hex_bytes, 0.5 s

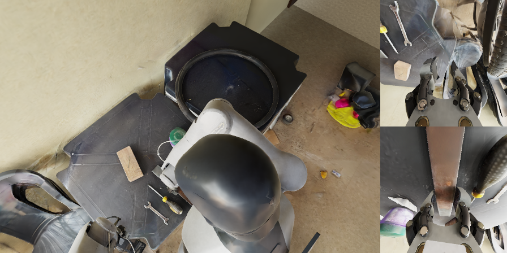R -65 1174 253, 0 100 0, -63 0 -78, 46. L -282 1037 14, 0 100 0, -51 0 -86, 27. Camera 1198, 0 90 44, 100 0 0

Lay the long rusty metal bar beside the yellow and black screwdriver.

7F58008127F87F97E3773800800800800800800C4E
